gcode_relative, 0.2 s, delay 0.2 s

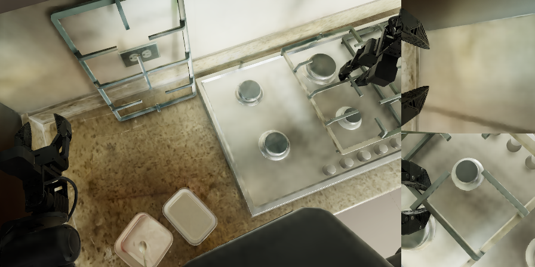R 392 -579 99, -1 0 -100, 71 71 0, 29. L 550 333 205, 97 4 -23, 4 -100 -4, 67. Camera 170 26 812, 30 -11 -95, -35 -94 0

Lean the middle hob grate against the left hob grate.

T1 G91 G1 X-0.4 Y13.5 Z-1.9 A-0.5 B0.6 C2.5 S0.0
T2 G91 G1 X0.0 Y0.0 Z0.0 A0.0 B0.0 C0.0 S66.1
